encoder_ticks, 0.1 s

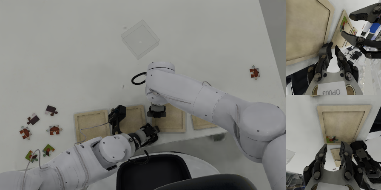R joints -35 -87 -5 -42 145 28 -58, 420 -38 27, -4 2 -100, -98 19 5, 42. L joints 45 -67 18 -71 -54 1 3, 348 -20 16, 30 -65 -70, 29 -64 71, 6. Camera 131 59 1392, 24 -4 -97, -18 -98 0
1654,1057,1988,1570,3695,2366,1393,42,2561,1284,2250,1244,1438,2060,2078,6

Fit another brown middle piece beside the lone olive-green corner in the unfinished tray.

1657,1058,1989,1569,3695,2366,1390,42,2561,1284,2250,1244,1438,2060,2078,8
